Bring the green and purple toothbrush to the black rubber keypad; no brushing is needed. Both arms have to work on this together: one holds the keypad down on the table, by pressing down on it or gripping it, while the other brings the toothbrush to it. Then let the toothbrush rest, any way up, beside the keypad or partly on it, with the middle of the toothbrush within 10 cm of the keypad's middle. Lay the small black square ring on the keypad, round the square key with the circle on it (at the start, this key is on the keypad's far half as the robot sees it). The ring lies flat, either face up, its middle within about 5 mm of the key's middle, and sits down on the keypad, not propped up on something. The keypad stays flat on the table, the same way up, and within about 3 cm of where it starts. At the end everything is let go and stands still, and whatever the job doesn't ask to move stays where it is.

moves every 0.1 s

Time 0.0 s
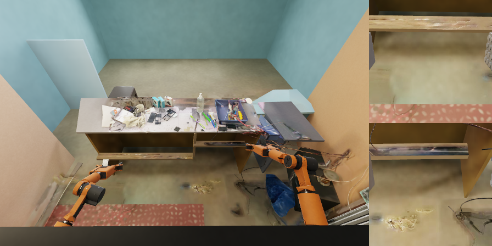C545 R602689397500566575600501500073e606649258 L401708378498568573600500502072e398652239 E500545

R499501499 L506500498500502500500 B500500499
R496500498499498499500 L513501497499505501500
R493501495498496498500 L526501494498510502500
R491502493497495498500 L538500490497514503500
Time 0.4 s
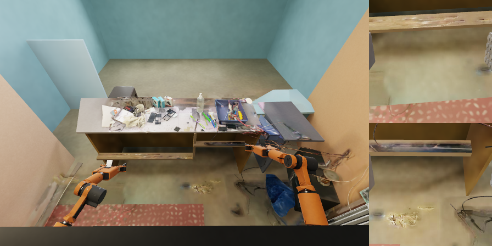C545 R600689396498568574600501503073e607649258 L410707376505569572600501492072e395651239 E500545

R489504490496493498500 L549501487497518504500
R486504487495492498500 L557501486496520504500
R483506484494490497495 L558501485496521504500
R480507483493488496495 L559500485496521504500
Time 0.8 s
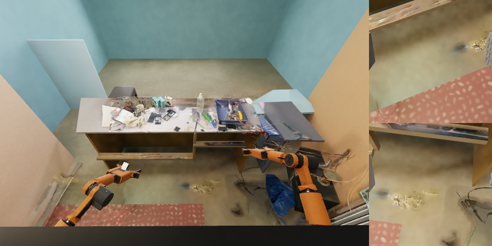C545 R594692390490574567599498516071e610648259 L435708369522574563592505462072e390650244 E500545

R480508481492488496493 L559500485496521503500
R479507481492488497500 L560499486497522503500
R478507481492487497495 L559500485497522504495
R479508481492487496500 L559500485496521504495
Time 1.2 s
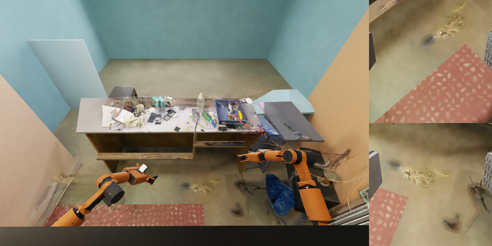C545 R584695382482582555594497535064e612647262 L461707362537579550575506434070e389649256 E500545

R481508481493489496495 L558499487496521504494
R482506483493489497500 L558499486497521504500
R483506484493489497500 L559498486497521504500
R484505485494491497500 L559499487497521504500
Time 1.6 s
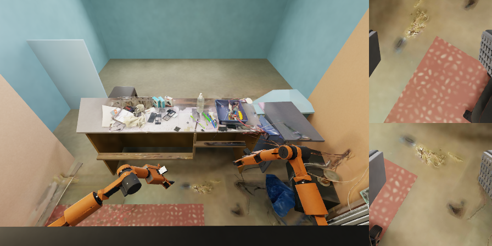C545 R577699374478588542587498549061e612646266 L486708355546583531549506413066e396646272 E500545

R486505487495492497500 L558499487497521504500
R487505488496492498500 L558498487497521503500
R489504489496493498495 L555497488497520503500
R490504490496494498495 L550497489497518503500e548485525
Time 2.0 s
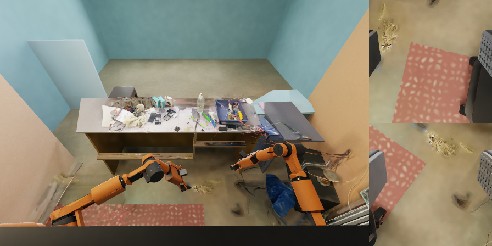C545 R572701370476591534581500558058e611645269 L510707348548587512520503402066e411639288 E500545

R491503492497494498500 L543497491497515503500e546486517
R493503492497495498500 L539498492498513502500
R495502494498496498500 L530498493499510502495
R496501495499497499500 L523498495499508502495
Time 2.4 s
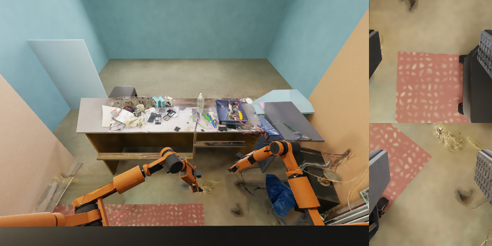C545 R569702367476593529577501563056e610645271 L525707344547588501502500400063e426634294 E500545

R497501496 L514499498499506501500
R498501498499499499500 L508500499499503501500
L504500500
hold
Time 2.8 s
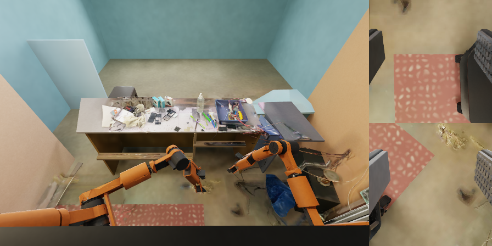C545 R568702366475593527577502564056e610645272 L529707343546589498498498400061e430631297 E500545

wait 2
B505502500
B510503500
B514505500
B517506500
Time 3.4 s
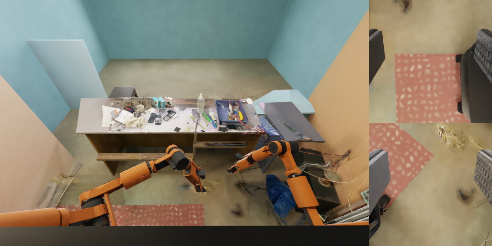C545 R568702366476593527576501564056e610645272 L529707344546589498498499400061e430631297 E500545

B518506500
B519506500
B519506500
B519506500
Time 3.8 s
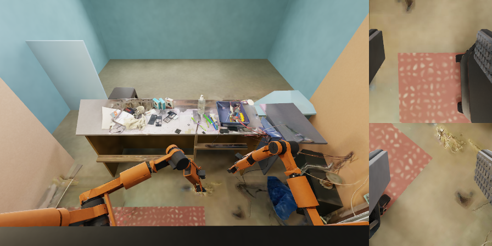C545 R568702366476593527576501564056e610645272 L529707344546589498498499400061e430631297 E500545

B519506500
B519507500
B519507500
B519507500
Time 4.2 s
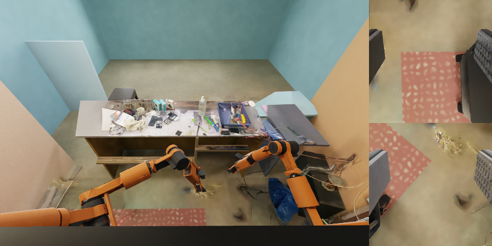C545 R568702366476593527576501564056e610645272 L529707344546589498498499400061e430631297 E500545

B519506500
B519506500
B518506500
B518506500
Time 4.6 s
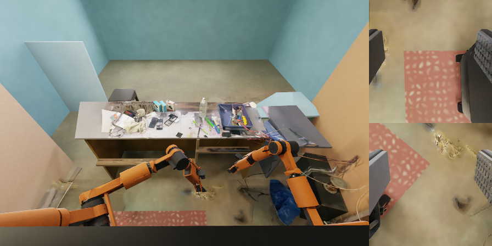C545 R568702366476593527576501564056e610645272 L529707344546589498498499400061e430631297 E500545

B518506500
B519506500
B519507500
B519507500
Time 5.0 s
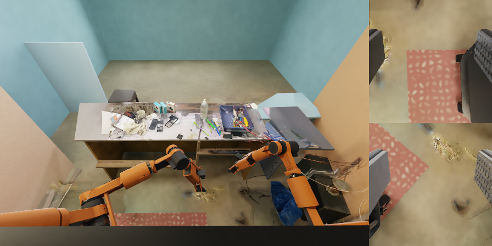C545 R568702366476593527576501564056e610645272 L529707344546589498498499400061e430631297 E500545

B519507500
B519506500
B519506500
B519506500
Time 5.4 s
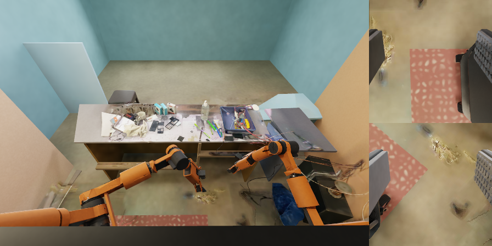C545 R568702366476593527576501564056e610645272 L529707344546589498498499400061e430631297 E500545

B519506500
B519507500
B518507500
B518507500
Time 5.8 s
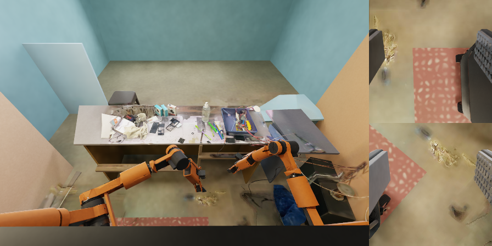C545 R568702366476593527576501564056e610645272 L529707344546589498498499400061e430631297 E500545

B518506500
B519506500
B519506500
B519506500
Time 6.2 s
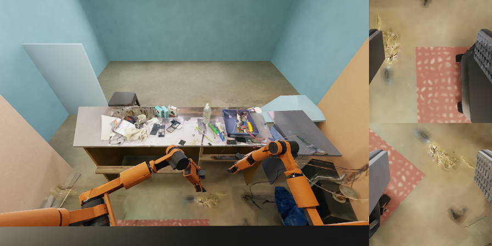C545 R568702366476593527576501564056e610645272 L529707344546589498498499400061e430631297 E500545

B519506500
B519506500
B519507500
B519507500
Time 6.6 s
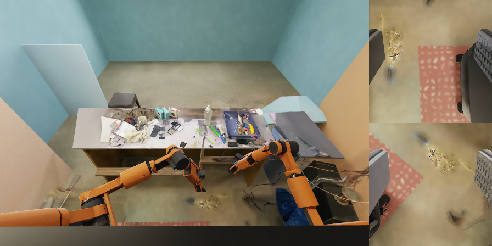C545 R568702366476593527576501564056e610645272 L529707344546589498498499400061e430631297 E500545

B519507500
B519506500
B518506500
B518506500
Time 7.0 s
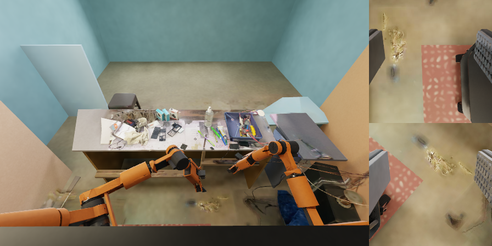C545 R568702366476593527576501564056e610645272 L529707344546589498498499400061e430631297 E500545

B518506500
B519506500
B519507500
B519507500
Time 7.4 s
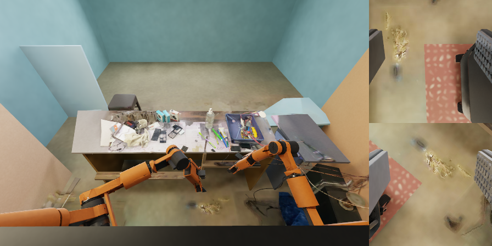C545 R568702366476593527576501564056e610645272 L529707344546589498498499400061e430631297 E500545

B519507500
B519506500
B519506500
B519506500
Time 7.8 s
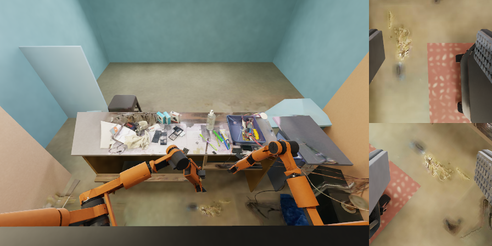C545 R568702366476593527576501564056e610645272 L529707344546589498498499400061e430631297 E500545

B519506500
B519506500
B518507500
B518507500
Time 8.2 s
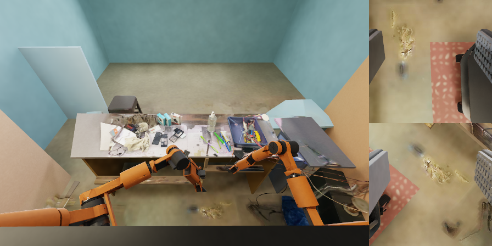C545 R568702366476593527576501564056e610645272 L529707344546589498498499400061e430631297 E500545

B518507500
B519506500
B519506500
B519506500
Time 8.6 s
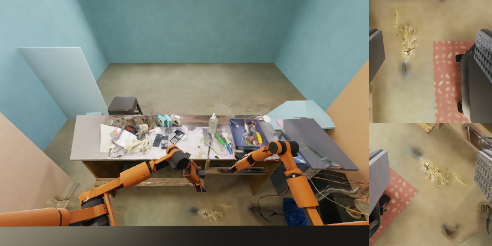C545 R568702366476593527576501564056e610645272 L529707344546589498498499400061e430631297 E500545

B519506500
B519506500
B519506500
B519507500
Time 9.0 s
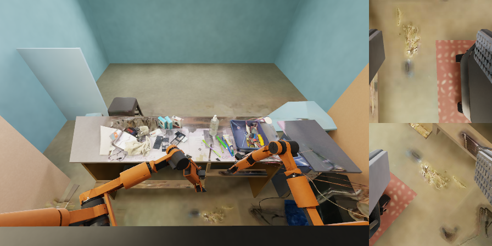C545 R568702366476593527576501564056e610645272 L529707344546589498498499400061e430631297 E500545

B519507500
B518507500
B518506500
B518506500
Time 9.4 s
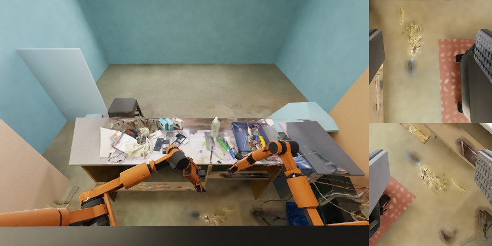C545 R568702366476593527576501564056e610645272 L529707344546589498498499400061e430631297 E500545

B519506500
B519506500
B519506500
B519507500
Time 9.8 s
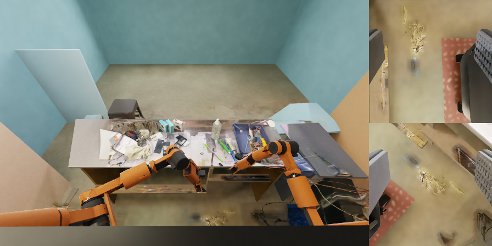C545 R568702366476593527576501564056e610645272 L529707344546589498498499400061e430631297 E500545

B519507500
B519507500
B519506500
B519506500
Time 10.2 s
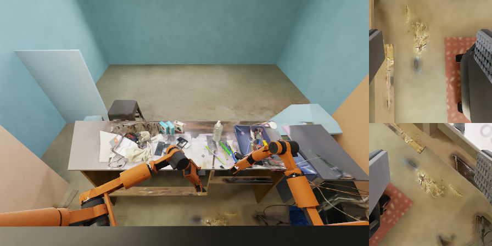C545 R568702366476593527576501564056e610645272 L529707344546589498498499400061e430631297 E500545

B519506500
B519506500
B518506500
B518506500
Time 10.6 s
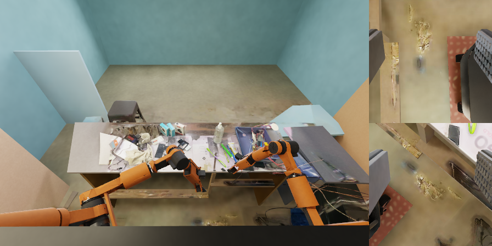C545 R568702366476593527576501564056e610645272 L529707344546589498498499400061e430631297 E500545

B518507500
B519507500
B519507500
B519506500
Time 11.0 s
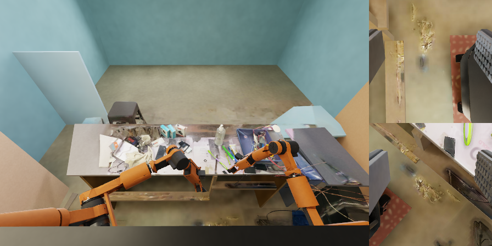C545 R568702366476593527576501564056e610645272 L529707344546589498498499400061e430631297 E500545

B519506500
B519506500
B519506500
B519507500
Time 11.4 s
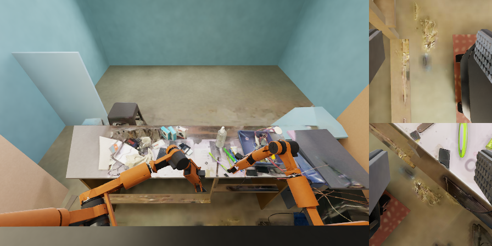C545 R568702366476593527576501564056e610645272 L529707344546589498498499400061e430631297 E500545

B519507500
B519507500
B519506500
B518506500
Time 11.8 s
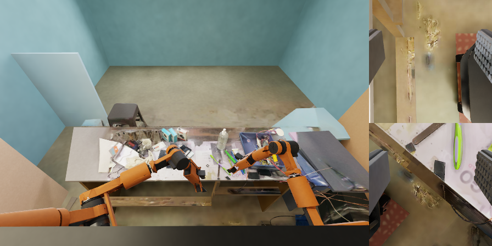C545 R568702366476593527576501564056e610645272 L529707344546589498498499400061e430631297 E500545

B518506500
B518506500
B519506500
B519506500
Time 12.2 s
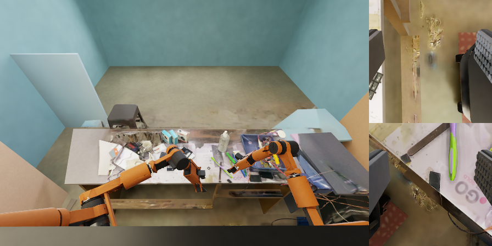C545 R568702366476593527576501564056e610645272 L529707344546589498498499400061e430631297 E500545

B519506500
B519507500
B519507500
B519507500
